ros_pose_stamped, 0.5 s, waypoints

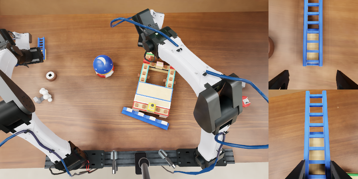R 490 -59 162, 63 -14 -76, -21 -98 0, 31. L 463 487 65, 49 7 -87, 14 -99 0, 55. Camera 61 29 780, 30 -1 -95, -2 -100 0
right_pose: {position: {x: 0.4899, y: -0.0589, z: 0.1620}, orientation: {x: 0.934, y: -0.097, z: 0.343, w: 0.037}}
right_gripper: {position: 0.0307}
left_pose: {position: {x: 0.4630, y: 0.4871, z: 0.0647}, orientation: {x: -0.964, y: -0.070, z: -0.256, w: 0.019}}
left_gripper: {position: 0.0549}

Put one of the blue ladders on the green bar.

right_pose: {position: {x: 0.4593, y: -0.0970, z: 0.1681}, orientation: {x: 0.935, y: -0.097, z: 0.338, w: 0.038}}
right_gripper: {position: 0.0000}
left_pose: {position: {x: 0.4629, y: 0.4872, z: 0.0652}, orientation: {x: -0.964, y: -0.069, z: -0.256, w: 0.018}}
left_gripper: {position: 0.0555}
